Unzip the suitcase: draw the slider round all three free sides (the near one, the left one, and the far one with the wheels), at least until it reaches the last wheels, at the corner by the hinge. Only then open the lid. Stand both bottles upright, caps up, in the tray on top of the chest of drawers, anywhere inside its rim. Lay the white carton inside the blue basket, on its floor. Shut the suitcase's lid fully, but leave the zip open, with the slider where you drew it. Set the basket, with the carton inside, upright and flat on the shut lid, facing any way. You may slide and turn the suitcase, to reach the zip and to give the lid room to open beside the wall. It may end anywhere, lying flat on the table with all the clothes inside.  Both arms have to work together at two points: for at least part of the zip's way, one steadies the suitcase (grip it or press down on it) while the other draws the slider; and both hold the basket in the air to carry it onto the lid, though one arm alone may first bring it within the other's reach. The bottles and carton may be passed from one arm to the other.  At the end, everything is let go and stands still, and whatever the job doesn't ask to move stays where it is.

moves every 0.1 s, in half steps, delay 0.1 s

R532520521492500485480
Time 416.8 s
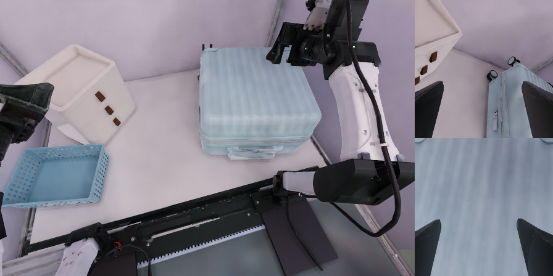C557 R561593388476541588597519517085 L413572324487497599577437509086

R564540540483502472480
R592556558476500460465
R607554564475496454478
R608546558478490451464
R608540554480488451478
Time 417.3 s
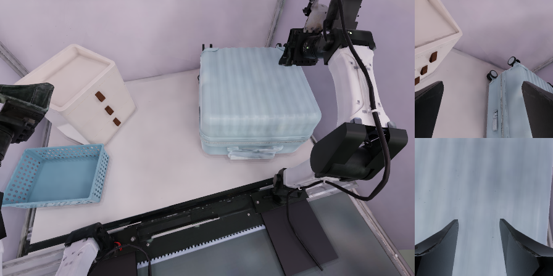C557 R574604397484557581599508515043 L413572324487497599577437509086

R608540554480484451468
R608544554478484451482
R606544552478480452480
R603544547479480455494
R577542537485482465500
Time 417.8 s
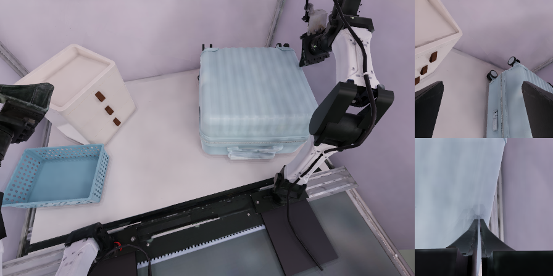C557 R593616409494571570596486523001 L413572324487497599577437509086

R548540530490486475500
R510522517496490482500
R486504513501494488500
R468498510504496493500
R452498508503494497500
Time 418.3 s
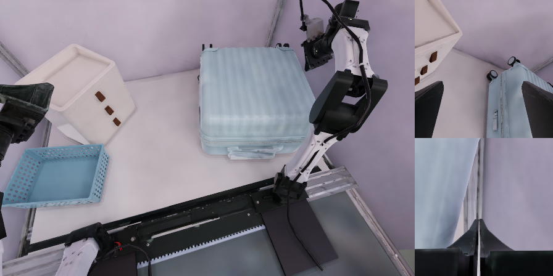C557 R601624413499577564593477529000 L413572324487497599577437509086

R440492507503492503500
R434484505504492509500
R418484503504488518500
R396488503499484525500
R371490502497478532500
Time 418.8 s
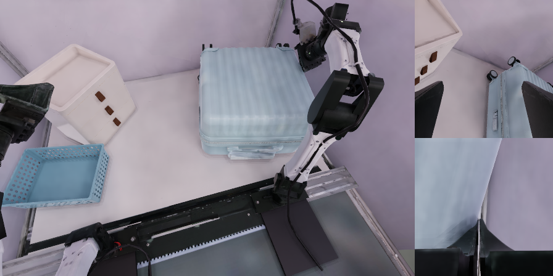C557 R597627413499579562592477530000 L413572324487497599577437509086

R347494500496472538500
R322498499494466546500
R297502499490460551500
R278504500488456553500
R264508498485454554500
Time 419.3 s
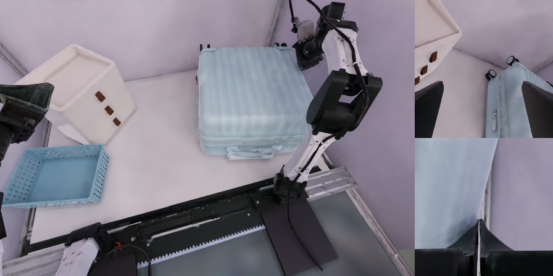C557 R594626414499578563593478529000 L413572324487497599577437509086

R260514497481458553500
R263520494480462551500
R267526488477466548500
R272528484473468545500
R276532478472470540500
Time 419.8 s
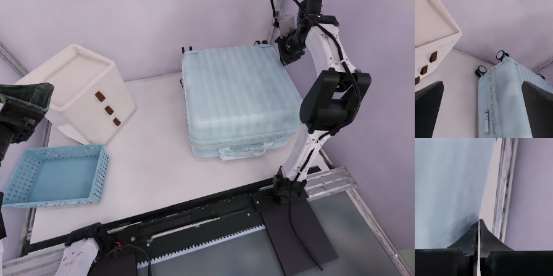C557 R576624420491576564591480535000 L413572324487497599577437509086

R279534473471472538500
R283536466470474535500
R285538460468474535500
R284538456466474534500
R284542449466476534500
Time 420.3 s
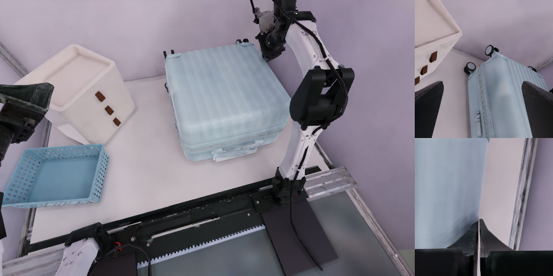C557 R560623425490575565591480537000 L413572324487497599577437509086

R283544445464476534500
R282548439464476534500
R282550434462476531500 L536514520487518509482
R281552430461478531500 L570528540472536519482
R282552426461478529500 L602540559461550531469
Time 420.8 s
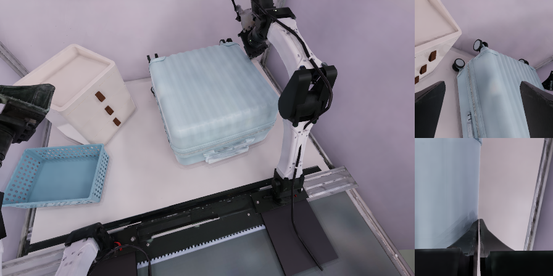C557 R544622427489575565590480538000 L416573325491499600578438507075

R285552421461478529500 L608542567458552538481
R313554418461478529500 L607548562461550545469
R340554417462478527500 L607548556464548548481
R363556417460478526500 L607542550469546552469
R379556419460478524500 L607538550473546553481
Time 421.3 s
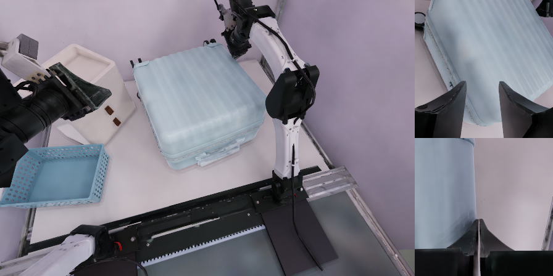C557 R530622428487575564590482539000 L440584339526529592589455489031

R415546438469486516500 L605542549477544554471
R449536457477492508500 L603544547481542555483
R480526474484500500500 L601542546488540553491
R511518491489506493500 L603544547490540553500
R542508507498514485500 L603546547495540550500
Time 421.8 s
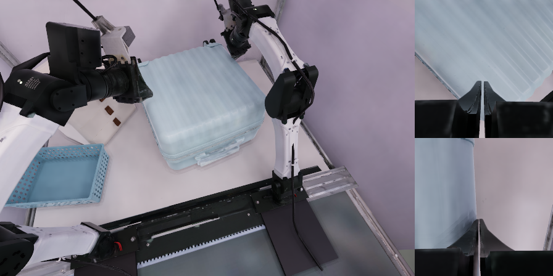C557 R530622427488576564591482538000 L465595351540554574592479466000

R572498524504520478500 L603546549497540549500
R565496522505516483500 L562530529501526535500
R551490520508512486500 L521508514504514524500
R532486513506508491500 L490490499505504512500
R514484508506504493500 L479472501509498505500
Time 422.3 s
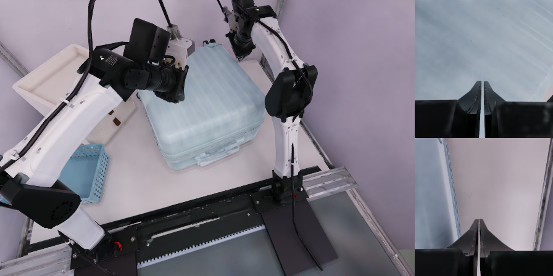C557 R537624429497577563592477532000 L484606358540568561585497447000

R507486506505502495500 L483468502508498500500
R505484505505502495500 L485468502508498500500
R505486505505502495500 L487468503509498498500
R505486505505502495500 L487466503509498498500
R505486505505502495500 L487468503509498498500
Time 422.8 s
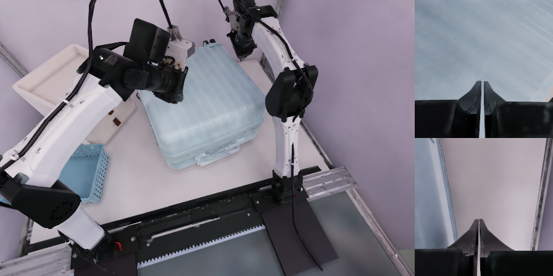C557 R538624430498577564592476532000 L483606357539569561585499447000

R505486505505502495500 L487466503509498498500
R505486505505502495500 L487468503509498498500
R503486505505502497500 L487468503509498498500
R500486506 L487468503509498498500
R497490503 L487466503509498498500
R498496501 L487466503507496498500
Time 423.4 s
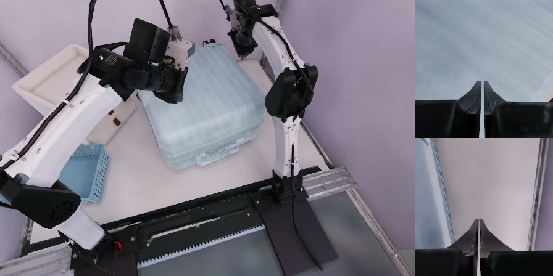C557 R539623430500576565592474530000 L483606357539569561584499446000

L487468503507496498500
R496502501 L487468503507496498500
R496502499 L489472503507496498500
R496502499 L489474503507496498500
R496502499 L489472503507498498500
R496502499 L489472503507498498500
R496502499 L489472503507498498500
R496502499 L489472503507498498500
R496502499 L489472503507498498500
R496502499 L489474503507498498500
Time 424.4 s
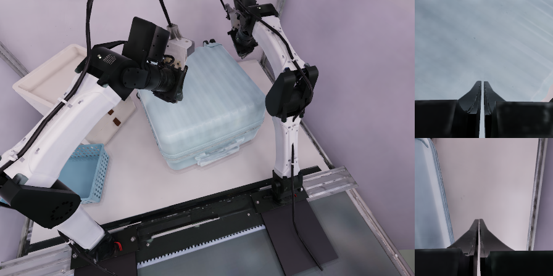C557 R539622430500575566592474530000 L483605357539568562584500446000

R496502499 L489480501505498497500
R496502499 L490488499
R496502499 L492488498
R496502499 L494488498
L494488498
R518512496496504522514 L472506517493492504500
R538522492493508542510 L451524536483484510500
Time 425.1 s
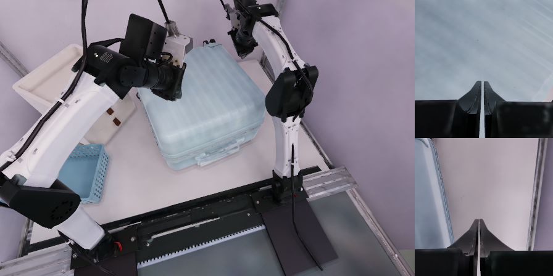C557 R539622430500575566592474530000 L482603358539567563585500447000

R546532477489512563519 L442542553475480514500
R548516468493520579509 L443572557469480516500
R529490460503522590517 L468588543471488517500
R506476456510520594511 L488580528478494513500
R496482453511516596518 L499558512488498507500
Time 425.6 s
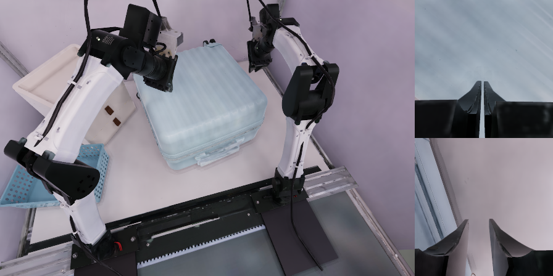C557 R553635424485582556598506518026 L474609369529575560590500456000

R498494454511516598511 L502540507495500503500
R499502452511514598518 L501538504
R502504449511514598511 L501540502
R495494443513510597514 L500532500498500501500
R492484438516506595507 L497536495
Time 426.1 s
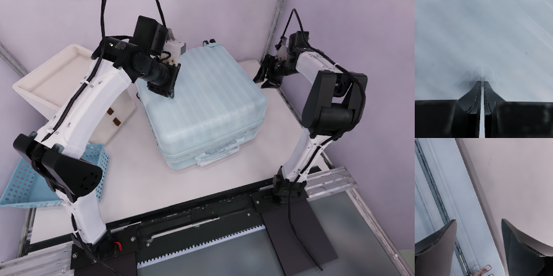C557 R559644411457569559585553500051 L474616369527578557590500456000

R494478432518502594500 L494548490488500505500
R497478427518500592500 L493560481483500508500
R503480420518498586500 L486572474474500514500
R507480413517496581500 L483584464467500516500
R500466438517492559500 L479596457459500520500
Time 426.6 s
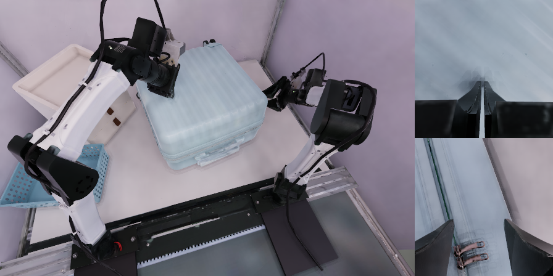C557 R563652397437542565548587491056 L474616370528576558590500456000

R492454462519490536500 L475608448452500522500
R486450484519486520500 L475608448452500522500
R481462485515486512500 L476606450454500523500
R481472480509488511500 L476604450455500521500
R482478481508490510500 L476604450455500521500
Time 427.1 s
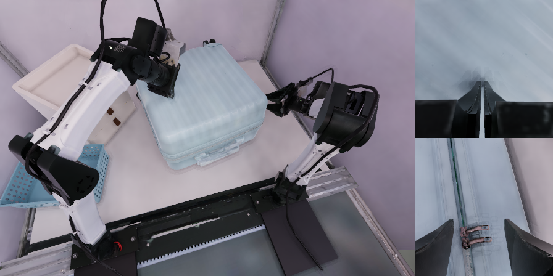C557 R565649394432527568533594495056 L474616370528577558590500456000

R483482479506490510500 L476604450455500521500
R483484479504490509500 L476604450455500521500
R482486476504490509500 L476604450455500521500
R482486476504490509500 L476604450455500521500
R482486476504490509500 L476604450455500521500
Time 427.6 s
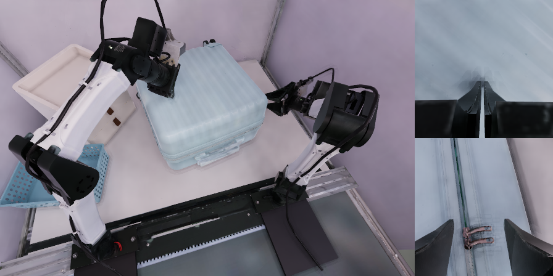C557 R566649394432526569532595497056 L474616370528577558590500456000

R483486477504490509500 L476604450455500521500
R483486477504490509500 L476604450455500521500
R482486476502490509500 L476604450455500521500
R483486477502490509500 L476604450455500521500
R483486477502490509500 L476604450455500521500
R483486477502490509500 L476604450455500521500
R483486477502490509500 L476604450455500521500
R483486477502490509500 L476604450455500521500
R483488477502490509500 L476604450455500521500
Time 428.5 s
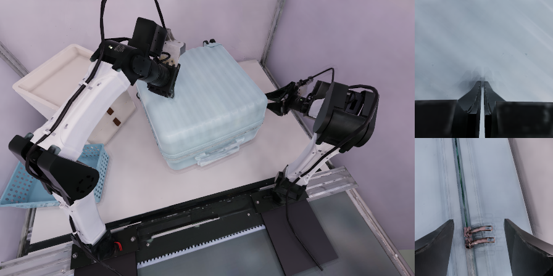C557 R565648393431525568532595498056 L474616370528577558590500456000

R488490482502492507500 L476604450455500521500
R492494490501496504500 L476604450455500521500
R497496495 L476604450455500521500
R497498495 L476604450455500521500
R499498498 L476604450455500521500
